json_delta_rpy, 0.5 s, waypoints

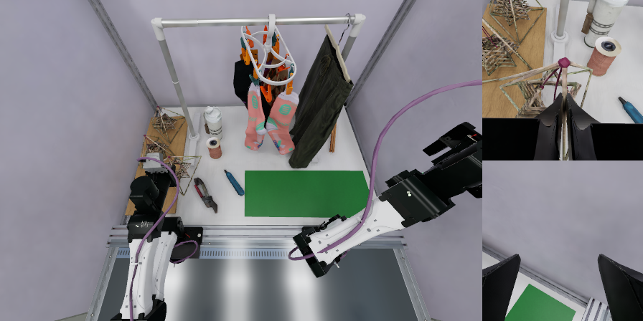R 107 -504 462, 47 -88 -6, -88 -47 0, 86. L 221 304 219, 98 -1 -21, 1 -100 8, 4. Camera -122 17 865, 49 3 -87, 0 -100 -3

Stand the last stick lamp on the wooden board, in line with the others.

{"right": {"position": {"x": -0.1, "y": -0.1, "z": 0.1}, "rotation": {"roll": -0.1, "pitch": 0.0, "yaw": -0.1}}, "left": {"position": {"x": -11.4, "y": 98.7, "z": -28.2}, "rotation": {"roll": -1.8, "pitch": 1.7, "yaw": 29.3}, "grip": 0.00}}
